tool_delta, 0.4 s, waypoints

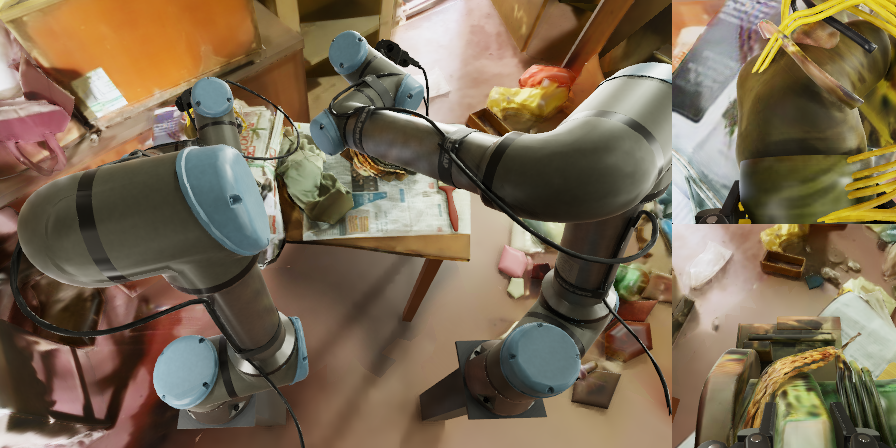R 130 743 767, 40 82 41, 73 -2 -69, 38. L -330 793 681, -29 87 39, 80 0 60, 77. Camera 931, -2 87 49, 100 2 0

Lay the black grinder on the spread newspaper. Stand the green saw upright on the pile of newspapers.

R510498488501500501462 L508501489499501500459
